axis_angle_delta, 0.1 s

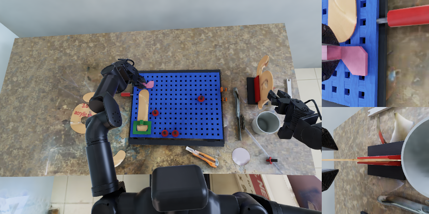R 474 -474 215, 71 -5 -70, 7 100 0, 30. L 608 197 51, -1 -35 -94, 100 -2 0, 22. Camera 145 -14 1127, 28 9 -95, 1 -100 -9

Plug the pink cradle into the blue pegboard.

right position: 0.0 0.0 0.0; rotation: 0.23 -0.70 -0.68 0.1; gripper: 2.9
left position: 0.0 0.0 0.0; rotation: -0.38 0.33 -0.86 0.1; gripper: 4.3
